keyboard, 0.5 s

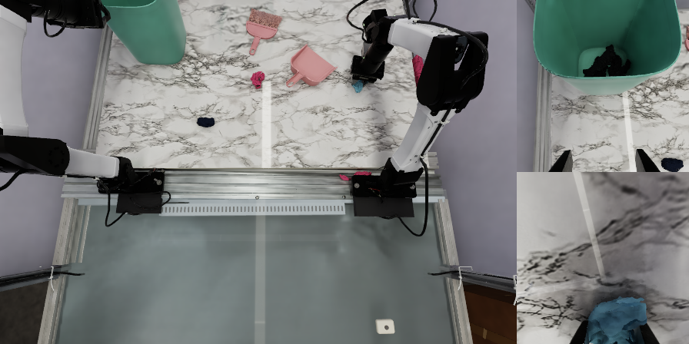R 356 798 517, 0 100 0, 98 0 -21, 30. L -375 491 494, 4 80 60, 100 -1 -6, 47. Camera 812, 1 97 23, 100 -1 0

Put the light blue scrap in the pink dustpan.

R> r2 x7
